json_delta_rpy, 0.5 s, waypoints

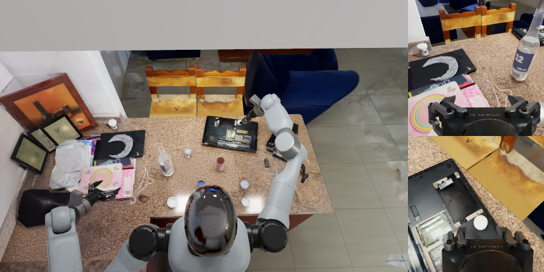R 748 -254 75, 30 33 -89, 74 -67 1, 57. L 296 466 173, 74 -31 -60, -38 -93 1, 102. Camera -150 23 1272, 55 -2 -84, -3 -100 0

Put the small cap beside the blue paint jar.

{"right": {"position": {"x": 8.6, "y": 13.9, "z": -29.6}, "rotation": {"roll": -0.1, "pitch": 0.0, "yaw": 0.2}, "grip": 0.57}}
